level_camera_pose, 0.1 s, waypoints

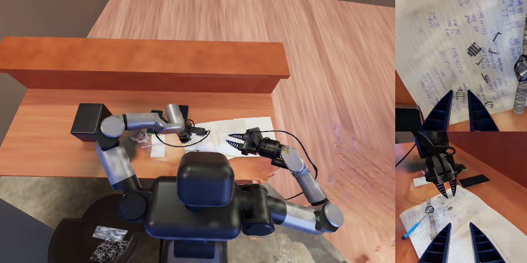R 177 893 354, -83 37 41, 44 0 90, 27. L -33 1006 410, 22 97 9, -10 11 -99, 22. Camera 1025, 1 91 40, 100 -1 0
R544723338417537541544500590027 L492751353522597509490511401022

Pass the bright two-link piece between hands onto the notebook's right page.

L492752353522597509491511401000
